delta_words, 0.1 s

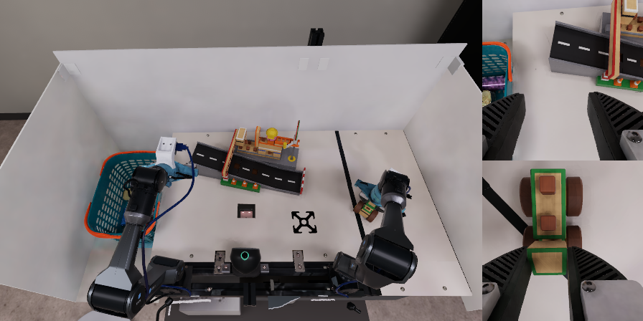R 451 908 416, 17 97 20, 75 0 -66, 31. L -217 749 478, 6 76 64, 100 1 -10, 59. Camera 1006, -2 83 56, 100 2 0

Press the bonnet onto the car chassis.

R right 2 down 10 away 2 tipnear 1 tipleft 1 close 31 L right 0 open 1
